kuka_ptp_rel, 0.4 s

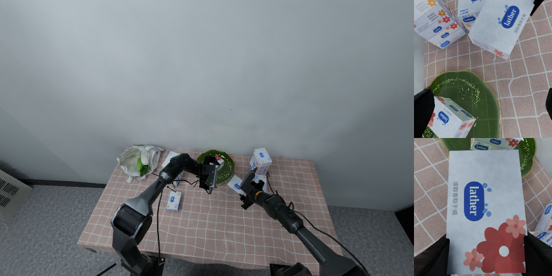R joints 27 75 -46 -3 25 -28, 311 -134 176, 56 27 -78, 75 -58 33, 54. L joints -22 102 -84 -44 55 101, 355 12 225, 19 -65 -74, -93 13 -35, 99. Camera -43 29 962, 65 4 -76, 7 -100 1

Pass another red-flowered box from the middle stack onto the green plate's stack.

R: PTP_REL {A1 0.80, A2 1.45, A3 -1.61, A4 5.84, A5 0.27, A6 -11.83}
R: GRIP(13.4)
L: PTP_REL {A1 -1.77, A2 -0.34, A3 -1.39, A4 0.48, A5 2.71, A6 3.98}
L: GRIP(99.6)
